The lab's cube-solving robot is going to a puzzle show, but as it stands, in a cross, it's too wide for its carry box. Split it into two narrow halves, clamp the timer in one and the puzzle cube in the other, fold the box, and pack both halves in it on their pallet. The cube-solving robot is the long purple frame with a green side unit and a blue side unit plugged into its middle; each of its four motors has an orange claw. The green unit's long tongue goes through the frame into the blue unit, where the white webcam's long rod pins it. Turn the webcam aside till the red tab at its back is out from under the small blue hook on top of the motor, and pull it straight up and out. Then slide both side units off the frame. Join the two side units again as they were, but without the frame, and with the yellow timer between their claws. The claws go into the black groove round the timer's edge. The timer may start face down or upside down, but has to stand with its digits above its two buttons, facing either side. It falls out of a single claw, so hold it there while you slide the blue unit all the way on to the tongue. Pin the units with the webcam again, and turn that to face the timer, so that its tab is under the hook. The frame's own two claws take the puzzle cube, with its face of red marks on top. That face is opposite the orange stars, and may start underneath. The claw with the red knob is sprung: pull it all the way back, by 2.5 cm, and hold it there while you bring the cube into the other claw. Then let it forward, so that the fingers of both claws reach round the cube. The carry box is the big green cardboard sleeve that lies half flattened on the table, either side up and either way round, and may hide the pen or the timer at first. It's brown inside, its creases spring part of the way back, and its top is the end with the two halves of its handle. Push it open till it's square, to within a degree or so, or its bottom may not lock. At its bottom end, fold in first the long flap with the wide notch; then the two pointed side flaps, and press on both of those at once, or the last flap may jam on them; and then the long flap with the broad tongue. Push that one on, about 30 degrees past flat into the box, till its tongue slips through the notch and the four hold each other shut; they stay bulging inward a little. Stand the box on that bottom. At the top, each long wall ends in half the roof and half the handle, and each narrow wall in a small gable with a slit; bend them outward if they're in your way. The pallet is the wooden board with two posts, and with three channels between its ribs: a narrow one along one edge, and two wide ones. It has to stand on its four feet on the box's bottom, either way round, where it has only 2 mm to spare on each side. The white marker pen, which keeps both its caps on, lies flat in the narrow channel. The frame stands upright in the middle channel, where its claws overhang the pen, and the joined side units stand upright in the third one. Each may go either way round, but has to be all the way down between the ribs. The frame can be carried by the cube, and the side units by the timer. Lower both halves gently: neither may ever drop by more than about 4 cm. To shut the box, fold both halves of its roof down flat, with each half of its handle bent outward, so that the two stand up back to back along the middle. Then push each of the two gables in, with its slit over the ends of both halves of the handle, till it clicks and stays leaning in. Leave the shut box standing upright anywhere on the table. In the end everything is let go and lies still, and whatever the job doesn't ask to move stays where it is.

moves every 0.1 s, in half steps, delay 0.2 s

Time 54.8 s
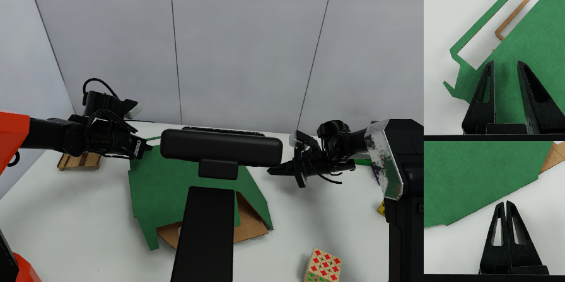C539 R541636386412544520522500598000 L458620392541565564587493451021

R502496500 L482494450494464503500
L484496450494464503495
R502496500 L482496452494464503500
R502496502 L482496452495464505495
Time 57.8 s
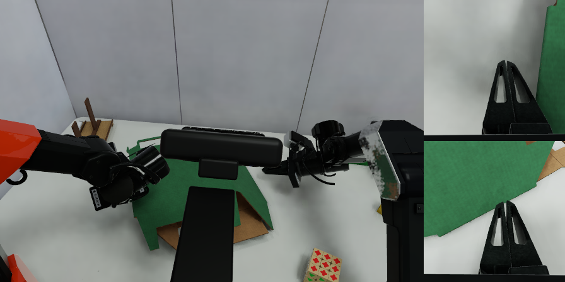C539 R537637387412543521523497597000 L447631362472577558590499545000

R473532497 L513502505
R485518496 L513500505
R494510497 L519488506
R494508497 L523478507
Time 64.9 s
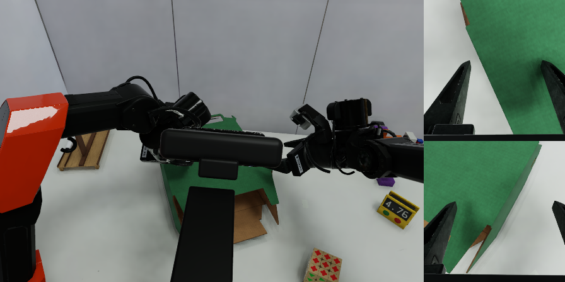C539 R537608370437551559570504571094 L479613372501584555599505490069

R452498451502526498500 L513492510496524500500
R456500455502522498500 L511492511496522500500
R454498455502522498500 L514496512494524503500
R452498455500528498500 L518496512494528503500
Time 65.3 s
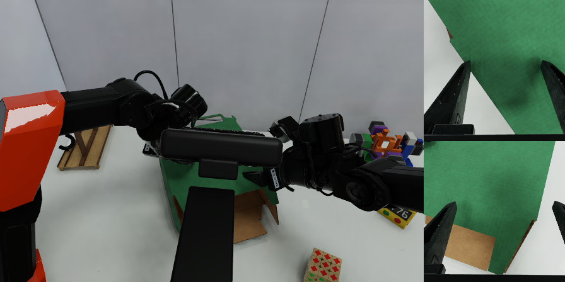C539 R527608361450553568582504558094 L482612373511586551596505472069

R453498461500520498500 L513498510496520502500
R458496471500518498500 L509498509496518502500
R465498478500520498500 L509498509494520503500
R463498478500516496500 L507498511496516500500
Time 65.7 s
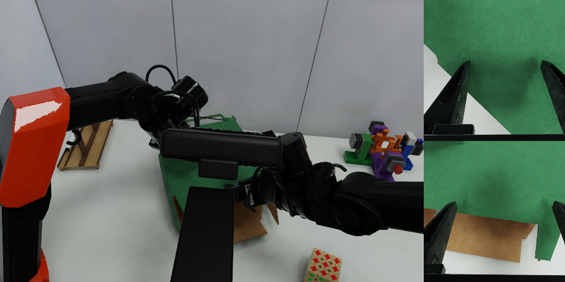C539 R519609352463555575590503543094 L486612374519587545589504455069

R472496485500514498500 L505498509496512502500
R479496492500512500500 L503500506498508502500
R490494499500506500500 L507498507496514500500
R498494504 L509500509494520503500
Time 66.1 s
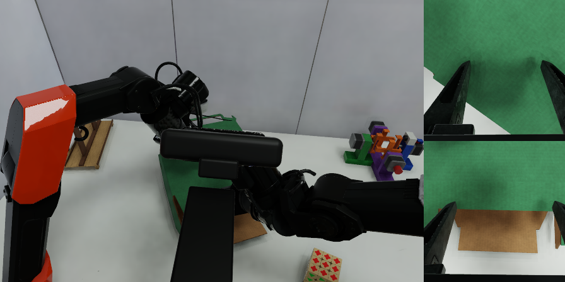C539 R513609347472557577594502533094 L489611375523589540584503445069

R503492508 L510498513496520502500
R503492508 L505502509496514502500
R503492508 L505502507496516502500
R503492508 L507502507494522503500
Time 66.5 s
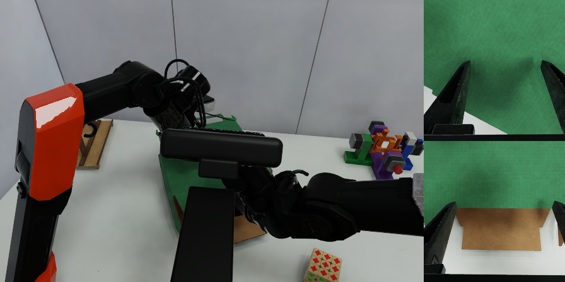C539 R512610347473558577595501532094 L492611376528590534576502435069

R503492508 L509502509494522501500
R503492508 L501504510496510500500
R503496506 L497504506
R502498504 L494500503
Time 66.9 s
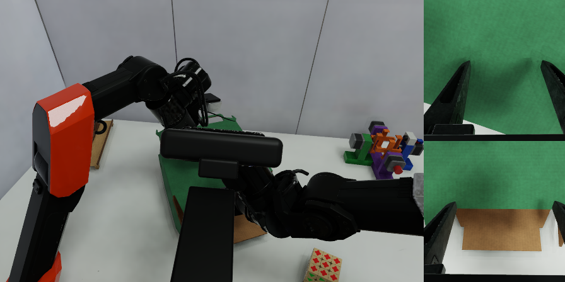C539 R512609347473557577595501532094 L494611377532591527566499425069

R502498504 L494498501
L494498501
R502498504 L494500501
L494498501
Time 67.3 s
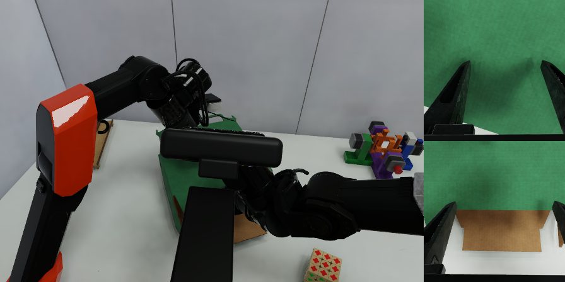C539 R512609347473557577595502532094 L494611377532591527565499424069

L494498501
L494498501
L494498501
L494498501
L494498501
L494498503
L494498501
L494496501
R494522515 L494516499
R489542527 L494534497
R489560529 L489538491
R493562525 L489524493502500502500
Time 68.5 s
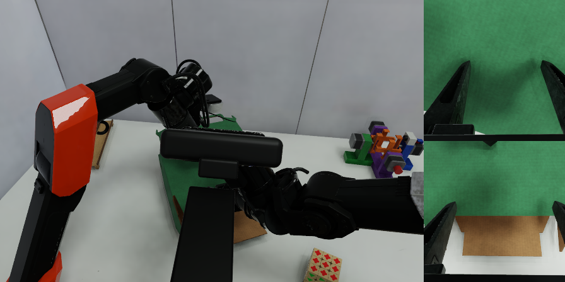C539 R511609350472555579595503532094 L495614377532591527565499424069

R494552521 L487524495
R496548517 L487532495497500506500
R495542513 L483532494495498509500
R495542513 L479530490493500509500
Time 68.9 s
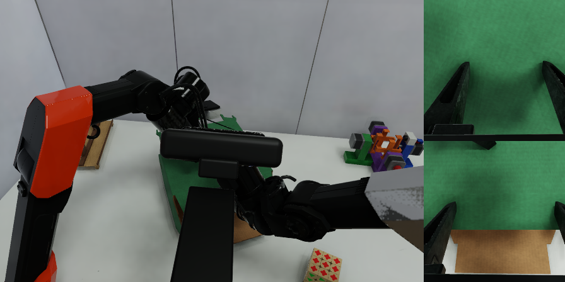C539 R510618355473555579595502531094 L495616377535589530565499424069

R492534517496498497500 L479530490493500511500
R490528521495498495500 L479530490491500511500
R507514489502500498500 L481530490491500511500
R521500455508500501500 L481530490491500511500
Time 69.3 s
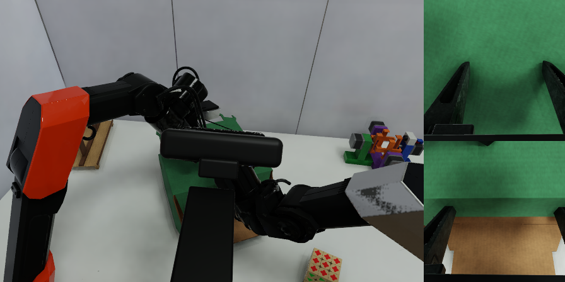C539 R509623358473556578595501532094 L495616378537587531565500424069

R524498445506500501500 L481530490491500511500
R531494460507498505500 L481530490491500511500
R546498478506500503500 L481530490491500513500
R564508492506500501500 L481530490491500513500
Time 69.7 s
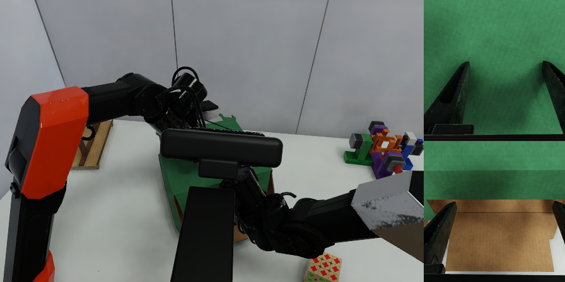C539 R512624352473553580595500532094 L495616378537587532565500424069

R573512503506500503500 L481530490491500513500
R573514507506500503500 L481530490491500513500
R557526503504502503500 L481530490491500513500
R540538501504502503500 L481530490491500513500
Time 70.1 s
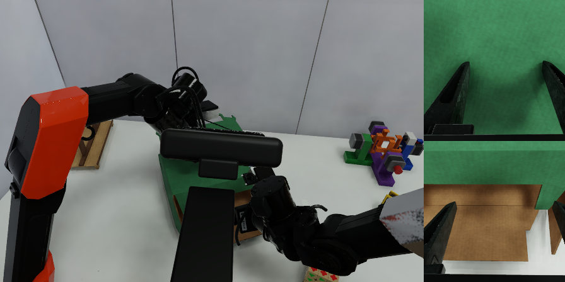C539 R523625352472549583595500532094 L494616377537587532565500424069

R524532497 L481530490491500513500
R512538497 L481530490491500513500
R502538498 L481530490491500513500
R503544496 L481530490491500513500
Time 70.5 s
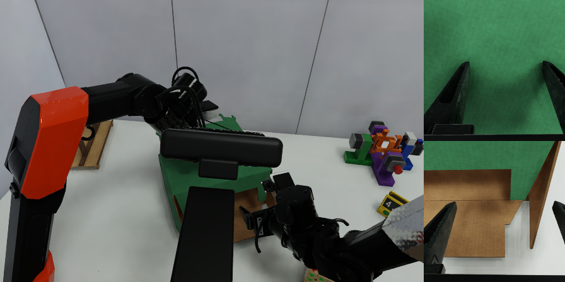C539 R530629353472544585595501531094 L494616377537587532565500424069

R503540496 L481530490491500513500
R502530496 L481530490491500513500
R502526496 L481530490491500513500
R502524496500498498500 L481530490491500513500
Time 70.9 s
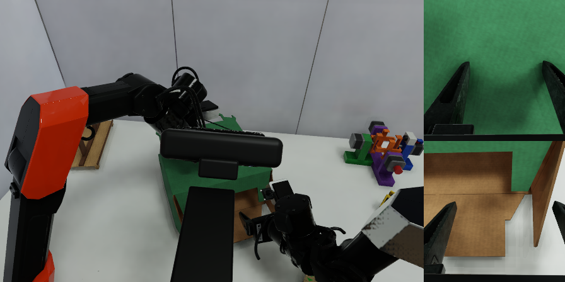C539 R530634353472544585595501531094 L494616377537587532565500424069

R502522496 L481530490491500513500
R502524496 L481530490491500513500
R502520496 L481530490491500513500
R502514496 L481530490491500513500
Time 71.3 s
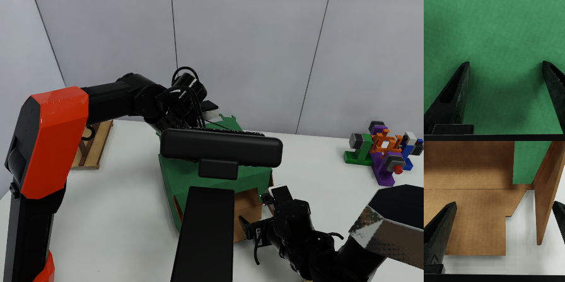C539 R530637352471544585595501532094 L494616377537587532565500424069

R502508498 L481530490491500513500
R502504498 L481530490491500513500
R502504498 L481530490491500513500
R500504496 L481530490491500513500
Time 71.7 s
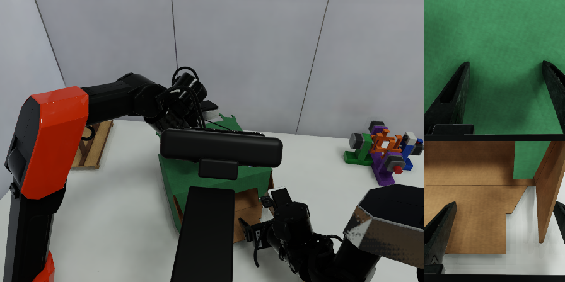C539 R530639352471544585595501532094 L494616377537587532565500424069

R500504496 L481530490491500513500
R500504496 L481530490491500513500
R500504498 L481530490491500513500
R500504498 L481530490491500513500
R500504498 L481530490491500513500
R500504498 L481530490491500513500
R500504498 L481530490491500513500
R500504496 L481530490491500513500
R475504495 L481530490491500513500
R451504494 L478530488491500513500
R434502502 L478530488491500513500
R433502510 L478530488491500513500
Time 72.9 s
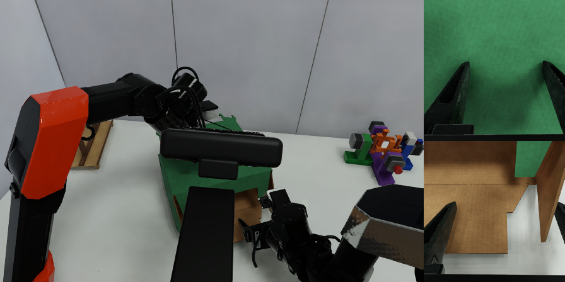C539 R528639352472545585595500531094 L494616377537587532565500424069

R439500525 L481530490491500511500
R442502533 L481530490491500511500
R454500540 L483530490491500511500
R465500540 L483530490491500511500
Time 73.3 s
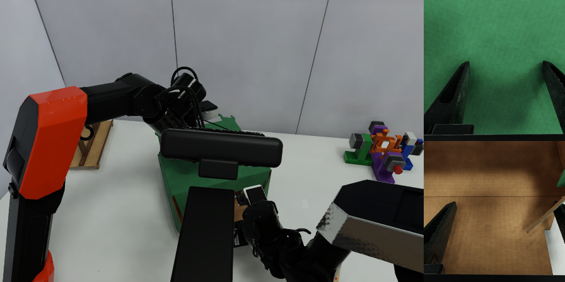C539 R518640355473545585595499531094 L494616377537587532565500424069

R490488501 L483530490491500511500
R507476459 L483530490491500511500
R515472442 L483530490491500513500
R491462445 L483530490491500513500
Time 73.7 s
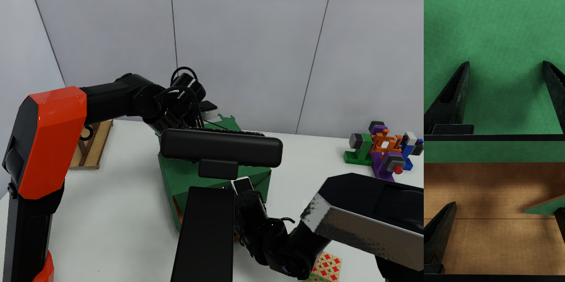C539 R513640358472546585595500531094 L494616377537587532565500424069

R472458449 L483530492491500511500
R461458458 L483530492491500511500
R450464466502496504500 L485530490491500511500
R440474467 L485530492491500511500
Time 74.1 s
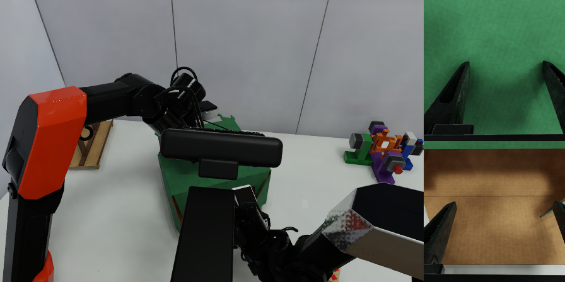C539 R512634348473546584595499531094 L494616377537587532565500424069

R429478462 L485530492491500511500
R436498471 L485532492491500513500
R445516478 L485530490491500511500
R468550488 L483530492491500511500
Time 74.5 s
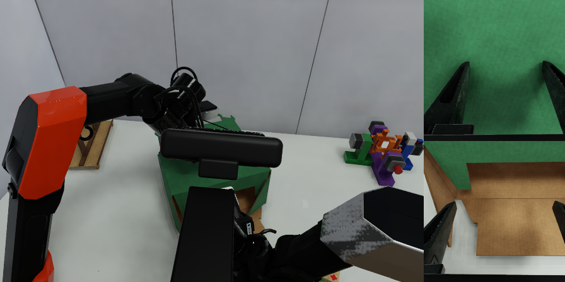C539 R503629343472545585595501531094 L494616377537587532565500424069

R485572492 L483530492491500511500
R500568496 L485530490491500511500
R523542509 L485530490491500511500
R541514523 L485530492491500511500
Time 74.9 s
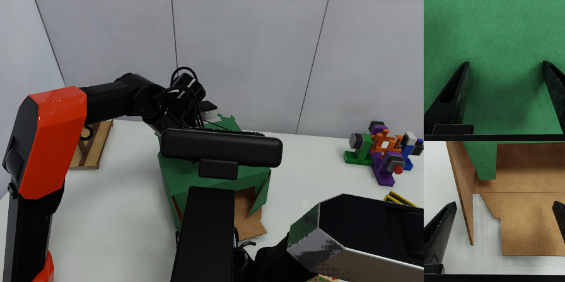C539 R495636340470544585595502532094 L494616377537587531565500424069

R549500540 L483530492491500511500
R544496547 L485530492491500511500
R531496557 L485530492491500511500
R521498560 L485530492491500511500
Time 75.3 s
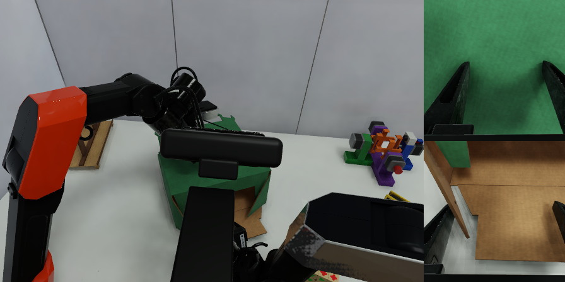C539 R500641344470545584594500534094 L494616377537587531565500424069

R507498558 L485530492491500511500
R496496553 L485530492491500511500
R504496503 L485530492491500511500
R517494458 L485530492491500511500
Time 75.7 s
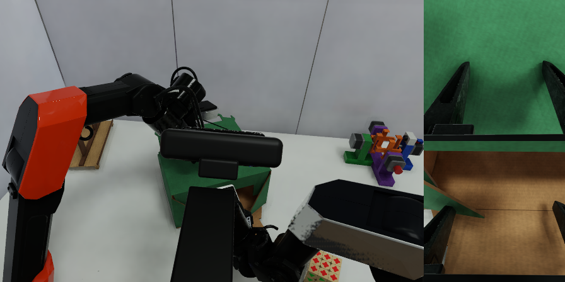C539 R504640355470545584594500534094 L494616377537587531565500424069

R523496437 L485530492491500511500
R534502446 L485530492491500511500
R551514456 L485530492491500511500
R533514490 L485530492491500511500
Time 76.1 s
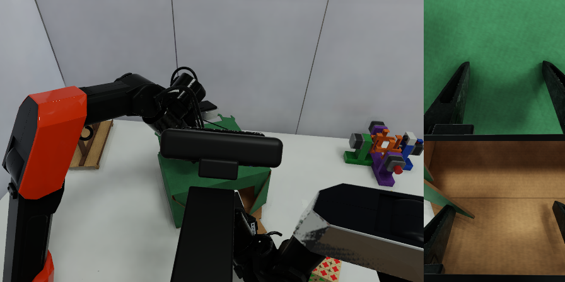C539 R507640350471545584595500532094 L494616377537587531565500424069

R505506522 L485530492491500511500
R487496540 L485530492491500511500
R486500538 L485530492491500511500
R486500534 L485530492491500511500
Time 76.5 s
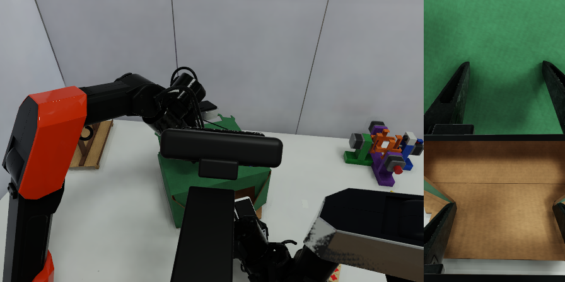C539 R512642349471545584595500533094 L494616377537587531565500424069

R486496536 L485530492491500511500
R486494538 L485530492491500511500
R487492540 L485530492491500511500
R500482500 L485530492491500511500
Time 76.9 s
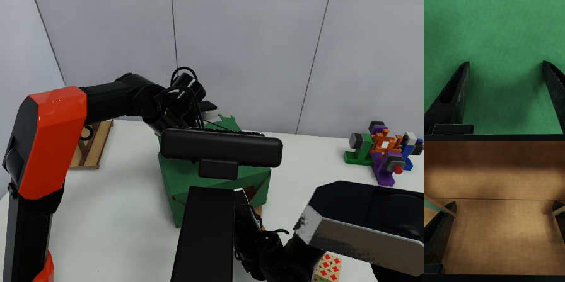C539 R510643355471547584594499533094 L494616377537587531565500424069

R513472460 L485530492491500511500
R517466444 L485530492491500511500
R518476435 L485530492491500511500
R524488431502498502500 L485530492491500511500
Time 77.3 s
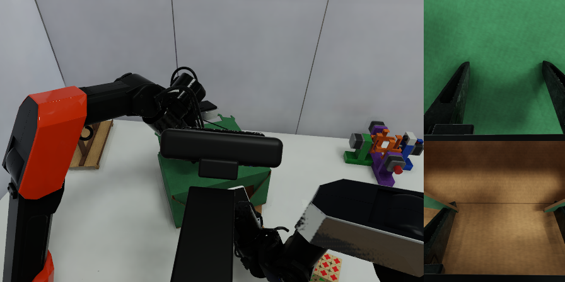C539 R510641353472546584595500532094 L494616377537587531565500424069

R524496431 L485530492491500511500
R521500437502498502500 L485530492491500511500
R518504446504498503500 L485530492491500511500
R516508452 L485530492491500511500
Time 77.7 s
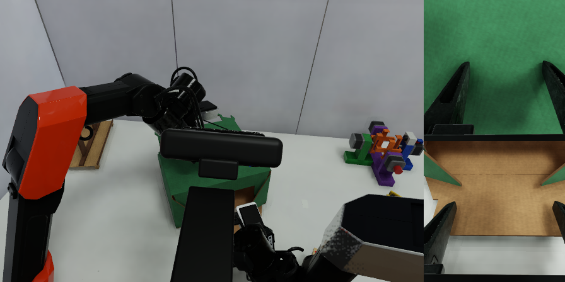C539 R515639341471544585595500532094 L494616377537587531565500424069

R510514469 L485530492491500511500
R506516481 L485530492491500511500
R501520494 L485530492491500511500
R500526500 L485530492491500511500
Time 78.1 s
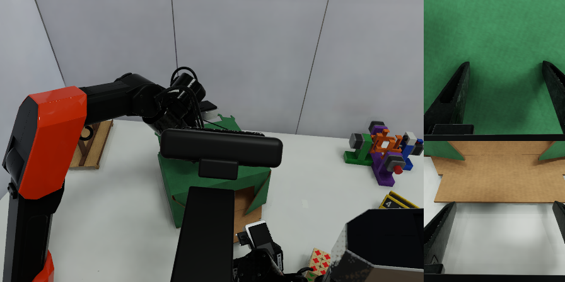C539 R517640334470542586595501532094 L494616377537587531565500424069

R500524502 L485530492491500511500
R500522502 L485530492491500511500
R500520502 L485530492491500511500
R500520504 L485530492491500511500
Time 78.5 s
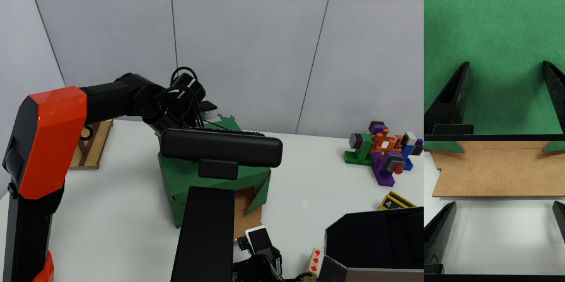C539 R517643334470541586595502533094 L494616377537587531565500424069

R500518502 L485530492491500511500
R502514502 L485530492491500511500
R502508500 L485530492491500511500
R502504500 L485530492491500511500
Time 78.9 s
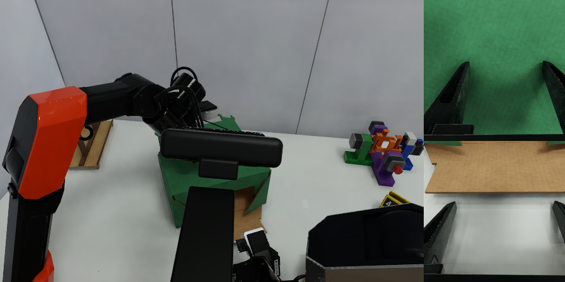C539 R516646334470542586595502533094 L494616377537587531565500424069

L485530492491500511500
L485530492491500511500
L485530492491500511500
L485530492491500511500
L485530492491500511500
L485530492491500511500
L485530492491500511500
L485530492491500511500
L485530492491500511500
L485530492491500511500
R497502512 L485530492491500511500
R493506525 L485530492491500511500
R490506537 L485528492491500511500
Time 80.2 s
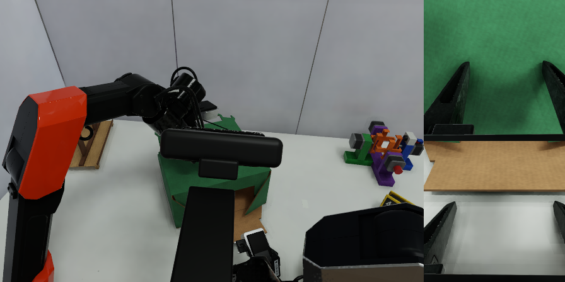C539 R516647335470542585594501533094 L494616377537587531565500424069

R487506540 L485530492491500511500
R491482525500500500500 L485530492491500511500
R495458511 L485530492491500511500
R491442513 L485530492491500511500
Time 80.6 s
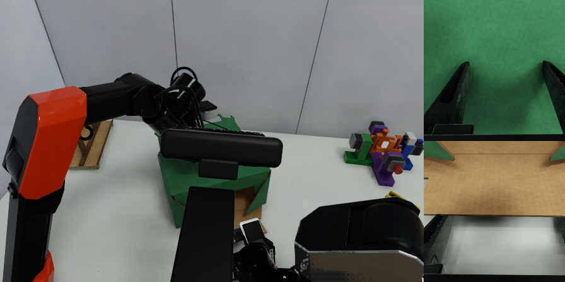C539 R515647341470542586594500533094 L494616377537588531565500424069

R485430528505500505500 L485530492491500511500
R483434540507502507500 L485530492491500511500
R481442545509502509500 L485530492491500511500
R478452551511502509500 L485530492491500511500
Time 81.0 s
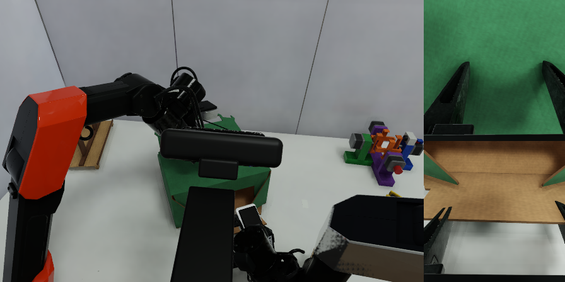C539 R514639344470543585594498534094 L494616377537588531565499424069

R476452555515502510500 L487530491491500511500
R480466549513500510500 L487530491491500511500
R482480538511500507500 L487530491491500511500
R484486534511500507500 L487530491491500511500
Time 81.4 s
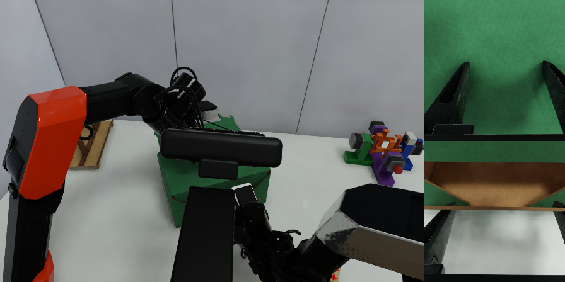C539 R511632353469537588594499533094 L494616377537588531565500424069

R484490536511500507500 L487530491491500511500
R484496536509500505500 L487530491491500511500
R484498534507502505500 L487530491493500511500
R484504532504500503500 L487530491493500511500
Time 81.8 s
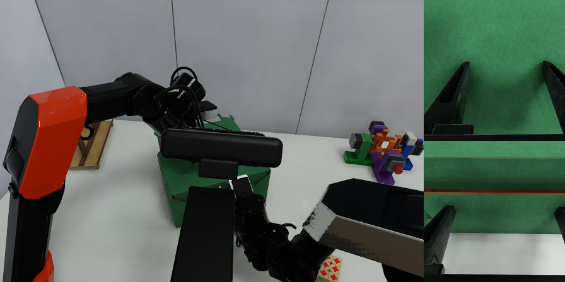C539 R509630359468531590594500533094 L494616377537588531565500424069

R486508534504500503500 L485530492491500511500
R486512534 L487530490491500511500
R488518532 L487530490491500511500
R501512494496500498500 L487530490491500511500
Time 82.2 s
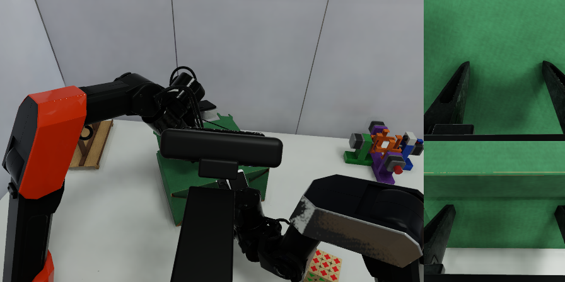C539 R506631364468527591594501533094 L493616378536588532566500425069

R513506458494500497500 L487530490491500511500
R519500441494500497500 L487530490491500511500
R511490460 L487530490491500511500
R510490469498500500500 L487530490491500511500
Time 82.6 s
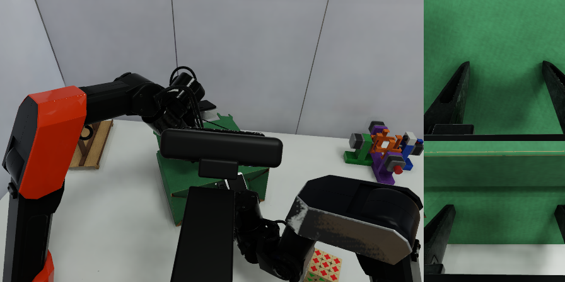C539 R507634363469530590594500533094 L493616378536588532566500425069

R510492469 L487530490491500511500
R508490467498500500500 L487530490491500511500
R507490473 L487530490491500511500
R506490479 L487530490491500511500
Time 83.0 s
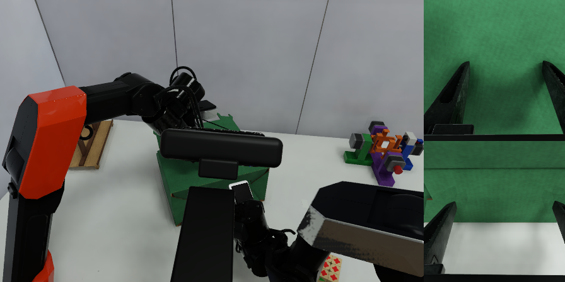C539 R510633356469532590595500533094 L493616378536588532566500425069

R504492481498500502500 L487530490491500511500
R504494483 L487530490491500511500
R504492483 L487530490491500511500
R506494483 L487530490491500511500
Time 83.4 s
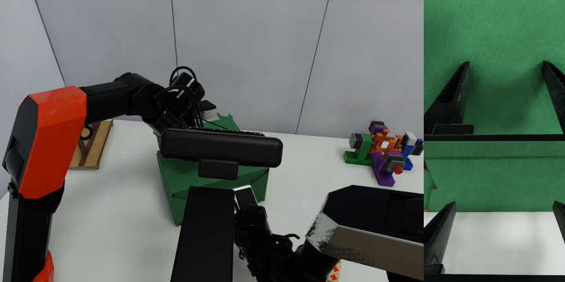C539 R511633352469533589595500533094 L493616378536588532566500425069

R504494485500500500500 L487530490491500511500
R501494492 L487530490491500511500
R498492496 L487530490491500511500
R498494498 L487530490491500511500
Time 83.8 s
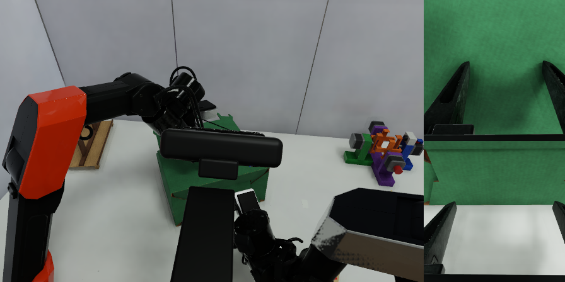C539 R512633350469534589595500533094 L493616378536588532566500425069

R498494498 L487530490491500511500
R498492500 L487530490491500511500
R498492500 L487530490491500511500
R498492498 L487530490491500511500
R498494498 L487530490491500511500
R498494500 L487530490491500511500
R498494500 L487530490491500511500
R498494498 L487530490491500511500
R498494498 L487530490491500511500
R498494500 L487530490491500511500
R507460487500498504495 L485486490491500509500
R515426476498496504495 L483444490491498509500
R522408497498490514460 L486442498496498498469
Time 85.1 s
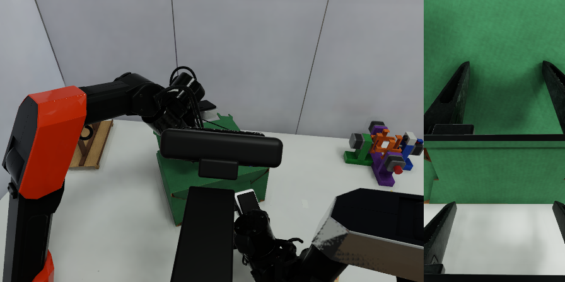C539 R512633349470535589594499533093 L493616377535589530566500425069

R525412525494486521460 L493454509507496487469
R535436540494492515460 L484474504505496489480
R534444546492490515460 L472480501504494483460
R531448555490486517460 L462480501503492475461
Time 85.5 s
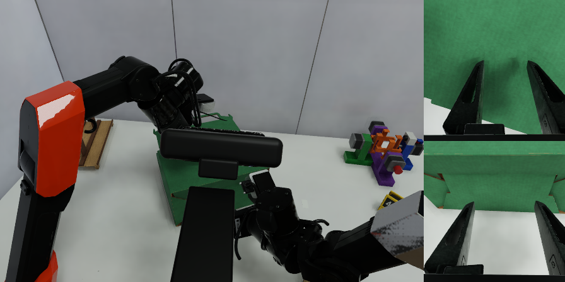C539 R516621350460538584591507540051 L490611376533591526566498425040

R538446564490488519471 L449482498503488473476
R525460543495496513490 L464480498506492481500
R524470548493496511500 L463482494506492481500
R521476554490488515500 L459486495505490475500
